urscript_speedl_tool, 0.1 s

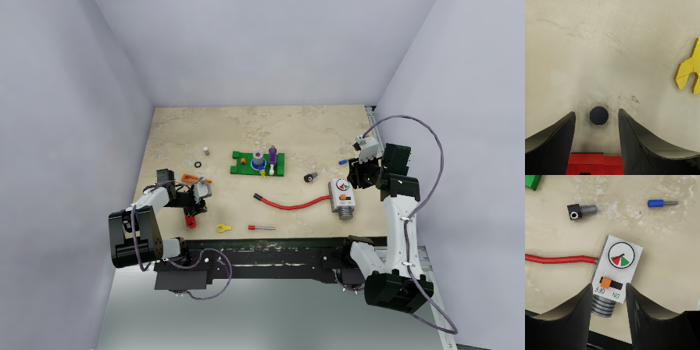R 308 750 407, -25 70 67, 93 -1 36, 31. L -245 934 371, 67 70 23, 32 1 -95, 42. Camera 966, -1 88 48, 100 1 0

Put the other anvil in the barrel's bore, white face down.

speedl(in_tool([0.000, 0.000, 0.000, 0.00, 0.00, 0.00]), a=5) # right
rq_move(166) # right
speedl(in_tool([-0.002, -0.002, 0.004, 0.00, 0.00, 0.00]), a=5) # left
rq_move(130) # left
